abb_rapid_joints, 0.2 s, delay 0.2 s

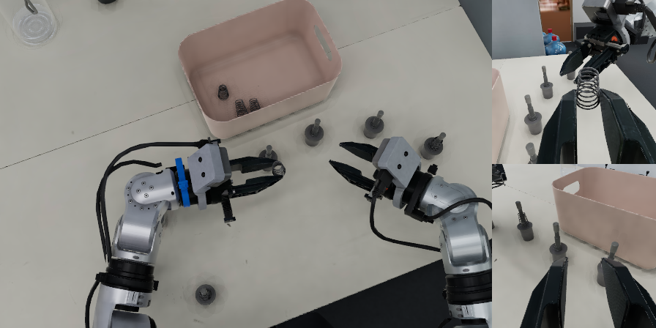R joints 0 -36 -20 -11 25 23 52, 301 -207 114, 74 61 -28, 64 -77 1, 27. L joints -52 14 -25 27 -25 12 -65, 299 -97 156, -12 -99 -6, -99 11 1, 17. Camera 73 17 954, 29 -10 -95, -32 -95 0
T_ROB_R: MoveAbsJ [0.2,-36.2,-20.0,-11.5,25.2,22.7,51.7], vmax, fine, tool0;
T_ROB_R: g_MoveTo 27.4;
T_ROB_L: MoveAbsJ [-52.0,13.5,-24.9,26.5,-25.1,11.7,-65.4], vmax, fine, tool0;
T_ROB_L: g_MoveTo 16.7;

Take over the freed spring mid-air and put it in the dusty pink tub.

T_ROB_R: MoveAbsJ [-13.9,-41.7,-14.6,-0.9,31.8,17.9,74.3], vmax, fine, tool0;
T_ROB_R: g_MoveTo 25.2;
T_ROB_L: g_MoveTo 2.3;
